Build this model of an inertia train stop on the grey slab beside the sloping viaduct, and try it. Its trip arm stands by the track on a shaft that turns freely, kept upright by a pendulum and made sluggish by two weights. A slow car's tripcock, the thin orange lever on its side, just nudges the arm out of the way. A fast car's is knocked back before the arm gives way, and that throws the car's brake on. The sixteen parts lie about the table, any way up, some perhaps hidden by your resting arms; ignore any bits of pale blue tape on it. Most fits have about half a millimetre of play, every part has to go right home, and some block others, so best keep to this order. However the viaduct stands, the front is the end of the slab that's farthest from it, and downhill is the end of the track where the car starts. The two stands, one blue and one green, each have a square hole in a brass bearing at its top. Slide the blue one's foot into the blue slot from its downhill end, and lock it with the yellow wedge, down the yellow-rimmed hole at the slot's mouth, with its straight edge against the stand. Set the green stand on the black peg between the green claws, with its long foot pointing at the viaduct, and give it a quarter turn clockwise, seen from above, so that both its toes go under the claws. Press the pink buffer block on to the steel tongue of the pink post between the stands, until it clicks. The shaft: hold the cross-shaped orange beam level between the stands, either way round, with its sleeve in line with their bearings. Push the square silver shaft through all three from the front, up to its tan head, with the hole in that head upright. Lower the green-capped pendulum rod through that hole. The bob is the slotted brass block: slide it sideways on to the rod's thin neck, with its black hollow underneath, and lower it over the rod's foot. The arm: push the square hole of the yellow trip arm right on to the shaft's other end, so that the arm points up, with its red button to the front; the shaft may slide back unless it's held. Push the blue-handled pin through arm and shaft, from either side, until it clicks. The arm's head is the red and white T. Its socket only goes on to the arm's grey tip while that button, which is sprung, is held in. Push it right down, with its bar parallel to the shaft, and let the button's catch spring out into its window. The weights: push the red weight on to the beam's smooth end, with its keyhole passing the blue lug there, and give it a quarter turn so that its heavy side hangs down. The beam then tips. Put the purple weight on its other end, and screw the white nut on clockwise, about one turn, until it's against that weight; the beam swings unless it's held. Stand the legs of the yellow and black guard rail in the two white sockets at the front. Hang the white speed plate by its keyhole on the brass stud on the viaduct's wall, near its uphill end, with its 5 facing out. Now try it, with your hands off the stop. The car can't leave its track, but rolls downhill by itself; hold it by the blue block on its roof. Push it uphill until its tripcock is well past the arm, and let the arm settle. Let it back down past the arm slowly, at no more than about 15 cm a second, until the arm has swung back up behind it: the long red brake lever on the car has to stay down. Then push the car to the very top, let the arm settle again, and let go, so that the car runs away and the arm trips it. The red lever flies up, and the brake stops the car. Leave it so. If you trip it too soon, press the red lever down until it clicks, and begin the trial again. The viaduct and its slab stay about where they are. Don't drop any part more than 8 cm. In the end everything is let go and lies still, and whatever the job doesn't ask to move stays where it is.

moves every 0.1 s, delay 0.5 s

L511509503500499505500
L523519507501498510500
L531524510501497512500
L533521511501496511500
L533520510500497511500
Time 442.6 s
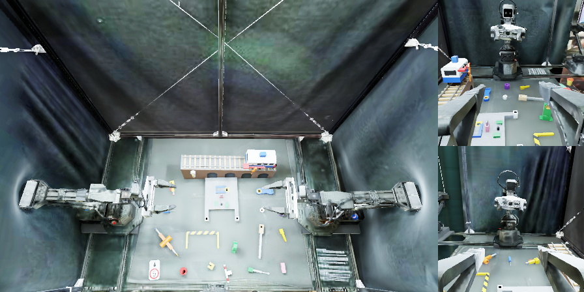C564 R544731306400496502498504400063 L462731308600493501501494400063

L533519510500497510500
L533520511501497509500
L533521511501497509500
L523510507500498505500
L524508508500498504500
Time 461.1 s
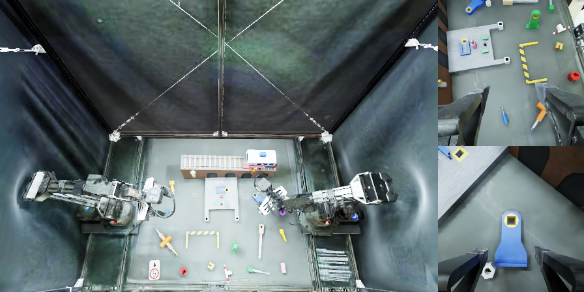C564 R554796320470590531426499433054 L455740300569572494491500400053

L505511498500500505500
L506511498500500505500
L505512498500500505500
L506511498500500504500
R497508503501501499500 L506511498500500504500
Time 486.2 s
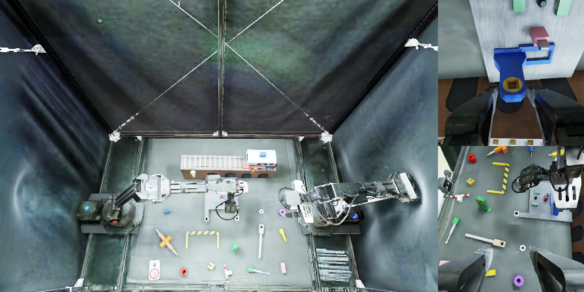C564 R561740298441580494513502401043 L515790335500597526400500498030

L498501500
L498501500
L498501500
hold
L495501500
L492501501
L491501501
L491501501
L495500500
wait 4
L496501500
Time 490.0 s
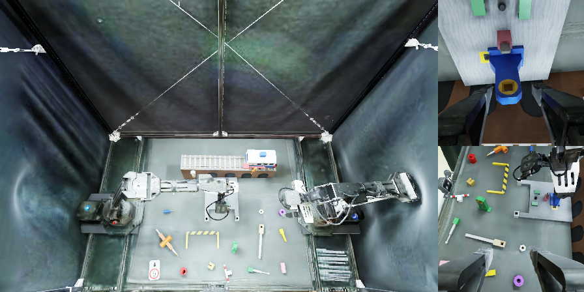C564 R561740298441580494513502401043 L503790334497597525400498497044

L505498502
L505498502
L504499501
L503499501
L503498500
L502498500
L502499500
L502498500
L502498500
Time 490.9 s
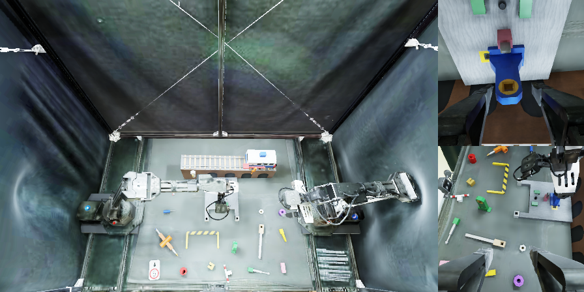C564 R561740298441580494513502401043 L504790335498597525400498498044

L503498500
L502498500
L502498500
L502498500
L502490498
L503482496
L504475493
L505469491
L504476494
L504484496
L504490498
L504490498
L503491499
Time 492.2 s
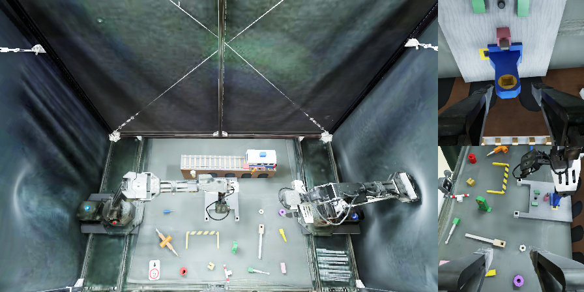C564 R561740298441580494513502401043 L503787334496597526400497497044

L504491498
L504492498
L504491498
L504491498
L504491498
L503494499
L501496499
L500498500
hold
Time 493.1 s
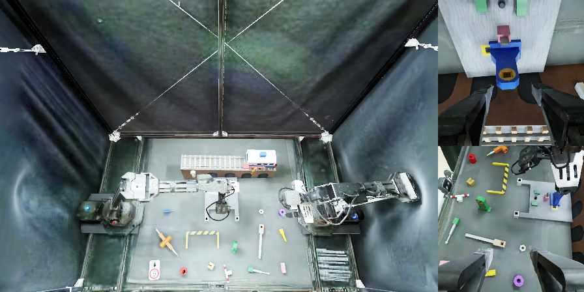C564 R561740298441580494513502401043 L504784333497597526400497497044

hold
hold
hold
R499509495503493497500
R497518491507486494500
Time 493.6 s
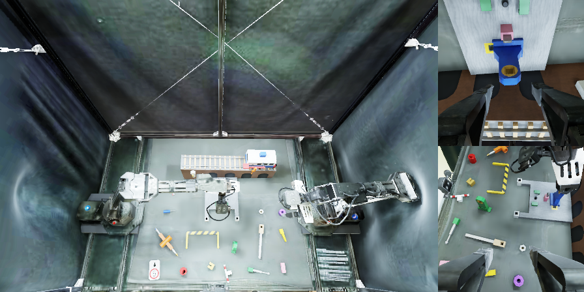C564 R561740298441580494513502401043 L504782333498597526400499497044

R498526488509482492500
R500528485509481492500
R501528485509480492500
R502528486509480492500
R503527487509480492500
R505528486509480492500
R506527487508479492500
R507527487508479493500
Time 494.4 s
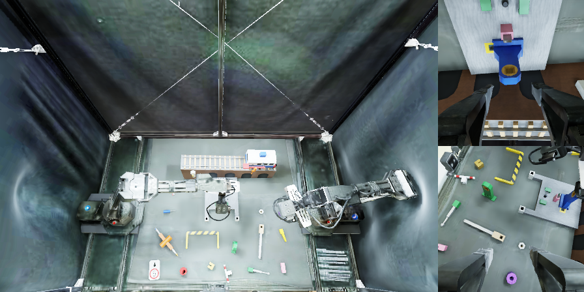C564 R559747294449585491533510406043 L504782333498597526400499497044

R509526488508480493495
R510526487508479492495
R510525489508479492500
R511525489507479492500
R512525490507479493500
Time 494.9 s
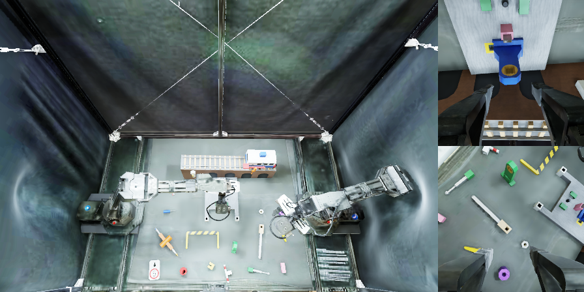C564 R560757289461592490561518423043 L504782333498597526400499497044

R513525490507479493500
R514525491507479493500
R515524492507478493500
R515524492507478492494
R516524493506478492494
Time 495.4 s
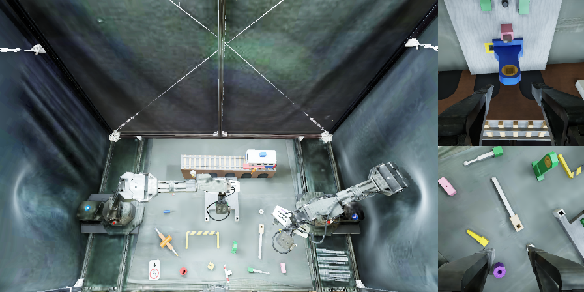C564 R563767284474596491584518448039 L504782333498597526400499497044

R517525494506479492495
R518525495506479492500
R518526496506479492500
R518525497505480493500
R514518499504486495500
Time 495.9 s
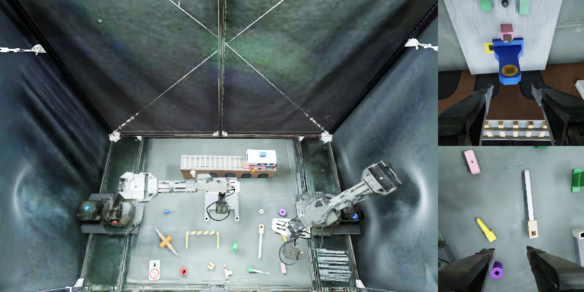C564 R567777280486599495597513480035 L504782333498597526400499497044

R512516500503490496500
R511515501502491496500
R510514501502492497500
R510513501502494497500
R509511501502494497500
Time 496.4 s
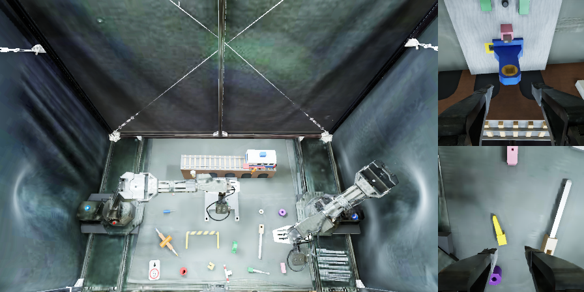C564 R572786277496600500599504510032 L504782333498597526400499497044

R509511502502494497500
R510511502501494497500
R509511502501494498500
R508508502501496498500
R507505501501497498500
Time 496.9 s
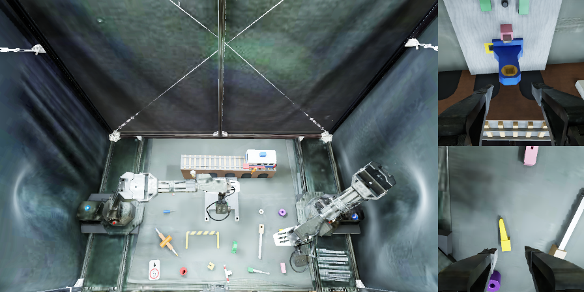C564 R574791277499600502598500520032 L504782333498597526400499497044

R507503502
R507502502
R507502502
R507502502
R507502501
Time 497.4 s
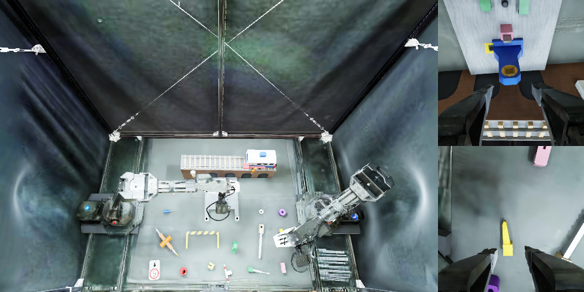C564 R575795277501600503597499525032 L504782333498597526400499497044

R507502501
R506502502
R506502502
R506502502
R506502502
R506502502
R506502502
R506511502
R507519503
R505519502
R504517502
R504515502
R504513502
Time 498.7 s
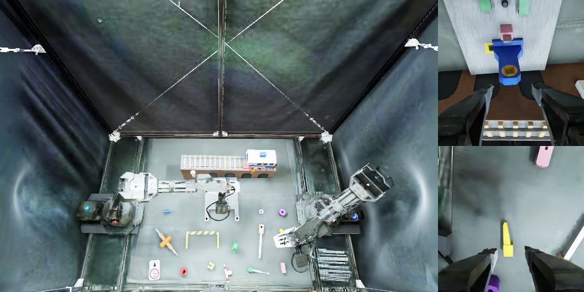C564 R576795277501600503597498526032 L504782333498597526400499497044

R504511502
R504508503
R505508503
R505509503
R504509503
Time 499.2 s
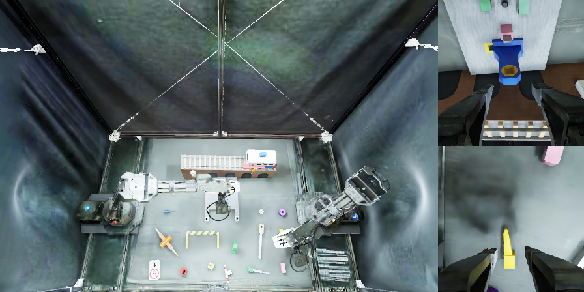C564 R576802277502600503596498526032 L504782333498597526400499497044

R504506502
R504503503
R504502503
R504502503
R504502503
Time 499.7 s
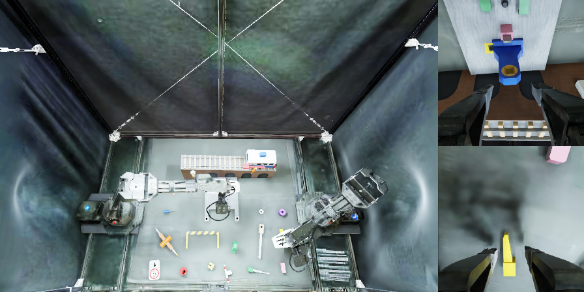C564 R576806277502600503596498527032 L504782333498597526400499497044

R504501503
R504501503
R504501503
R504501502
R504501503
R504501503
R504501503
R504501503
R506502504
R508502505
R507501504
R505500503
R503499502
R503500502
R503500502
R503499502
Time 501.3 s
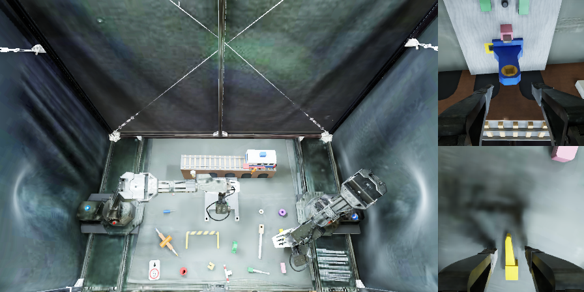C564 R577807278502600504596497527032 L504782333498597526400499497044

R503500502
R503500502
R503499502
R503499502
R503499502
R503500502
R503499502
R503500502
R502500501500500500468
R502500501500500500468
R502500501500500500483
R502500501500500500491
R502500501500500500492
R502500501500500500492
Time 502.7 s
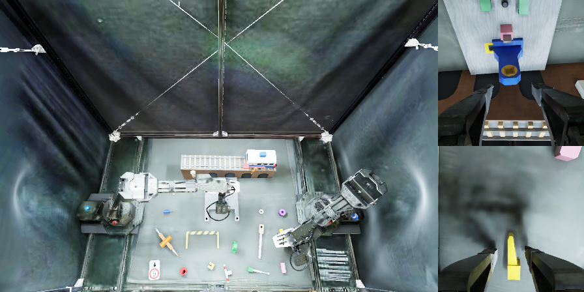C564 R578807278502600504596497527025 L504782333498597526400499497044

hold
hold
R502500501
hold
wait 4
R497486499501498501492 L500490489499501499500
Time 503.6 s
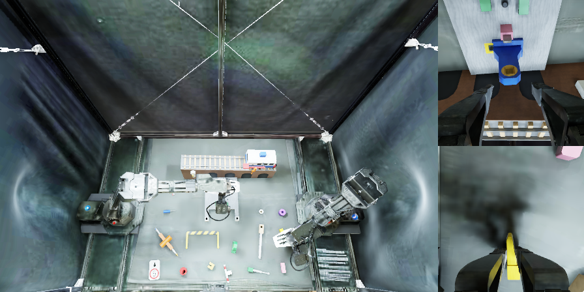C564 R578807278502600504596497527009 L504782333498597526400499497044

R494472498501496502492 L499478478498501496500
R485470495502493505492 L501472467497502494500
R479475493503490508492 L502473463497502492500
R476479492504488509492 L502477462496502493500
R482485493503491507492 L501484474497502495500
R481486493503492507492 L502486474497501495500
R478485491503491509492 L502485470497501494500
R475483490504489510492 L503482464496502493500
R480487492502492507492 L502486472497502495500
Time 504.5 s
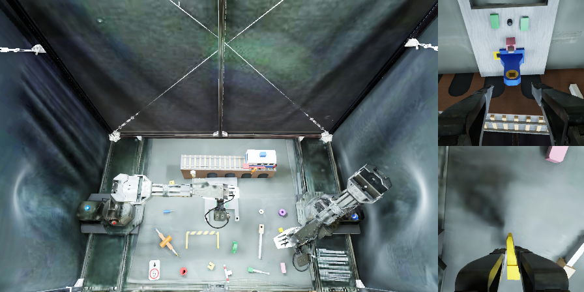C564 R575799278497600508594500535009 L505773322506597523400506500044

R480488492503492507492 L502487472496501495500
R476486491504491509492 L503484469495501493500
R474485488505489510492 L504481463494502492500
R480489490503492507492 L503485471496502494500
R480489490503493507492 L503486471495502495500
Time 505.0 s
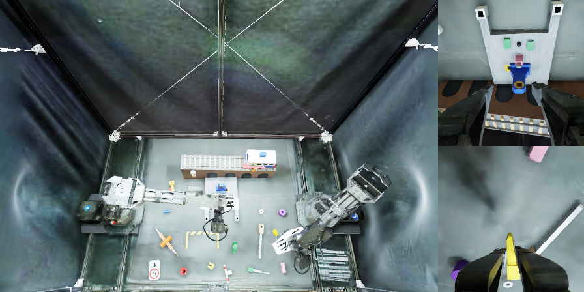C564 R568793275484598512588508547009 L506766308515597518401514503044

R476487489504492508492 L504482468494502493500
R473485486505490510492 L505478462493502492500
R479488488503492508492 L504482469495502494500
R479488487503492508492 L503483470495502494500
R476485485504492509492 L503482468494501494500
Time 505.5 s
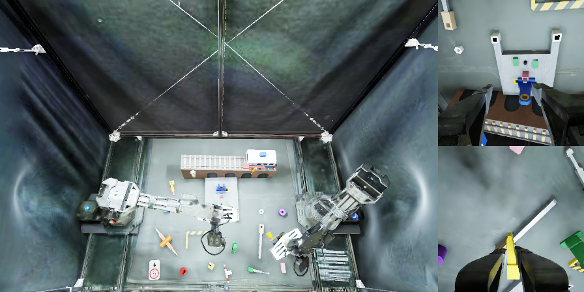C564 R560789273472595515580514558009 L507761295522597512402522504044

R473483483505490510492 L504478462492502493500
R480487486504493508492 L503483470494502494500
R479487486504493508492 L502483470494502494505
R477485484504492509492 L502481467493501494505
R473483481505490510492 L502478460492502494500
